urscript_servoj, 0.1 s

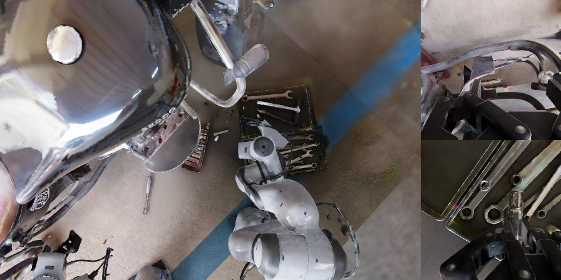R joints -18 -9 -19 -170 -28 159 -116, 261 -442 35, -7 -10 -99, -96 -26 9, 19. L joints 4 -62 8 -160 3 126 6, 348 323 367, 47 1 -88, -2 100 0, 89. Camera 314 -201 1399, 8 -6 -100, -50 -87 1
servoj([-0.3188, -0.1613, -0.3250, -2.9616, -0.4915, 2.7753, -2.0293]) # right
rq_move(200) # right
servoj([0.0757, -1.0892, 0.1326, -2.7932, 0.0533, 2.1942, 0.1047]) # left
rq_move(1) # left

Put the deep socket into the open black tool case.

servoj([-0.3264, -0.0805, -0.3273, -2.9418, -0.5105, 2.8561, -2.0078]) # right
rq_move(254) # right
